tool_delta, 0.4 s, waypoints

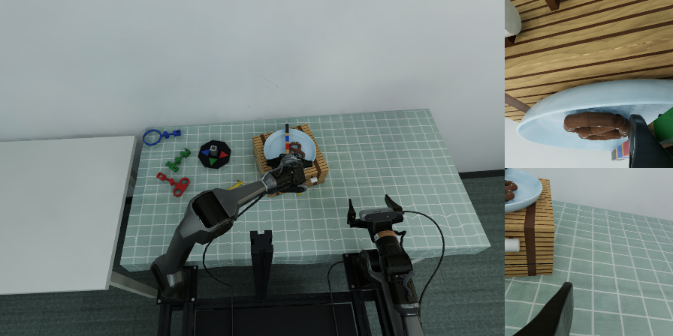R 333 824 349, 0 29 96, 98 -17 5, 100. L 100 851 516, 2 76 65, -100 -1 5, 12. Camera 981, -2 87 50, 100 2 0

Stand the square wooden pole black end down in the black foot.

R514489501507503500500 L488501486500500499488
